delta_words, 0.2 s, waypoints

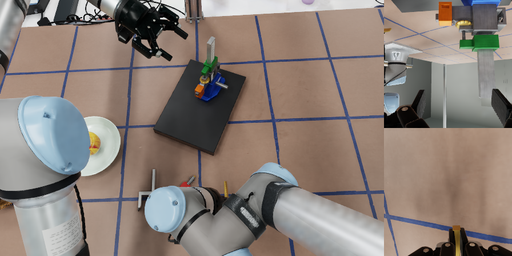R 52 757 118, 41 90 17, -91 40 4, 9. L -65 559 488, 80 39 -45, 49 0 87, 80. Camera 808, -5 91 41, 100 5 0

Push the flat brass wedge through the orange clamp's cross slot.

R right 35 up 25 away 30 tipnear 6 ccw 27 tipright 23 close 9 L right 0 cw 1 tipright 1 close 1
